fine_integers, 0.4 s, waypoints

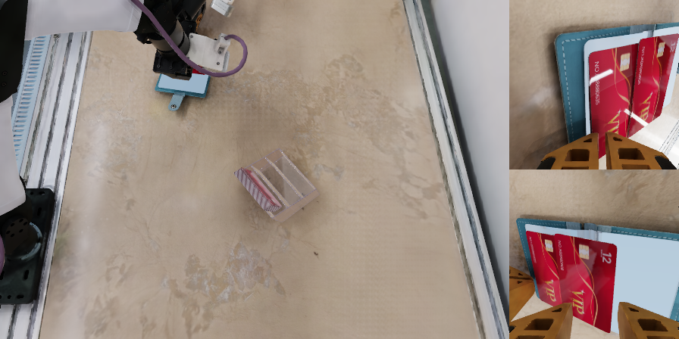R 263 53 51, 8 37 -93, -17 -91 -37, 27. L 258 150 24, -12 -67 -73, -13 -72 68, 0. Camera 382 -537 753, 2 44 -90, 100 -3 1
26310,5343,5145,-27476,2588,-661,2740,25822,14986,2398,23821,-2169,-835,0

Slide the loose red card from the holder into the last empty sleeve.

25990,4650,4250,-27895,2939,-477,2778,25629,14951,2010,23942,-2330,-891,0
